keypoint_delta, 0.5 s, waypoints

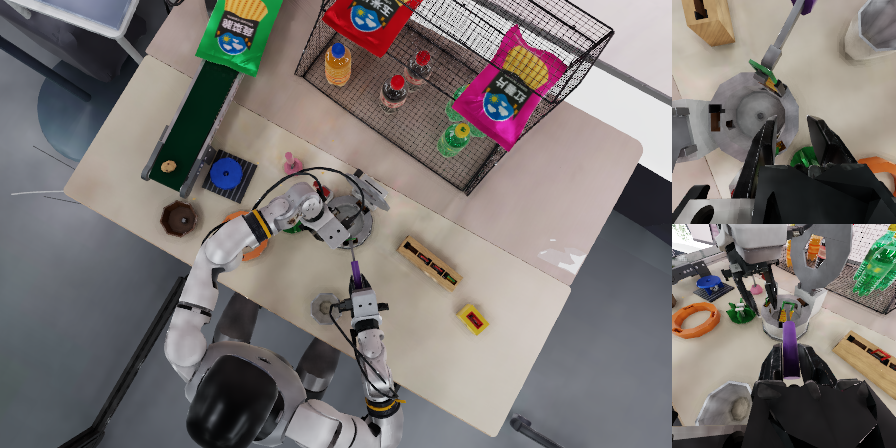R 48 1153 -13, -15 52 84, 98 1 17, 16. L -13 1194 91, 31 88 -35, -75 0 -66, 33. Camera 1268, 0 100 9, 100 0 0

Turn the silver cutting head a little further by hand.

R504500500516500504484500499 L500500500497500497503500503
